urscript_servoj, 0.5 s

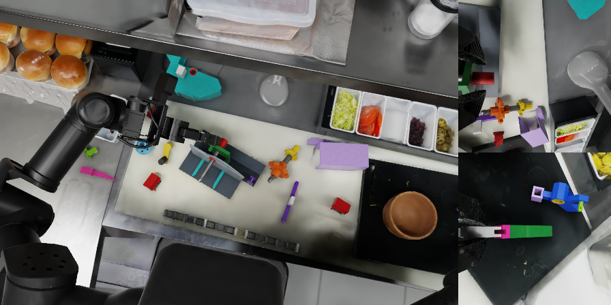R joints 1 -10 -50 -109 44 74 64, 257 -640 95, 45 -26 -85, -50 -87 0, 15. L joints -25 42 -26 -91 98 68 11, 416 95 118, 16 -71 -68, -22 -70 68, 36. Camera 153 -9 1110, 23 6 -97, 23 -97 0
servoj([0.0152, -0.1715, -0.8797, -1.9052, 0.7668, 1.2951, 1.1119]) # right
rq_move(214) # right
servoj([-0.4350, 0.7334, -0.4606, -1.5966, 1.7141, 1.1817, 0.1911]) # left
rq_move(157) # left

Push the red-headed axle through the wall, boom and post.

servoj([0.0358, -0.2172, -0.8512, -1.9479, 0.7902, 1.3676, 1.1641]) # right
rq_move(250) # right
rq_move(161) # left
